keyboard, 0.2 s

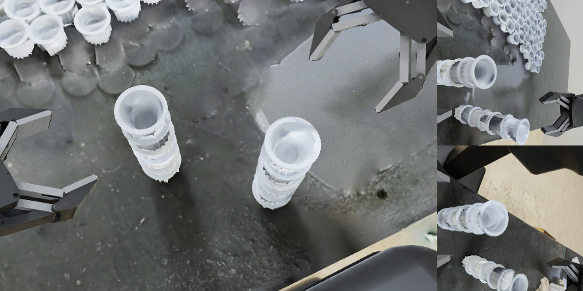R 136 486 229, -52 64 -56, -73 0 68, 80. L -154 494 155, 69 50 53, 61 0 -79, 81. Camera 753, 0 95 31, 100 0 0

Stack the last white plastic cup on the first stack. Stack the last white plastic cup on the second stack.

esc
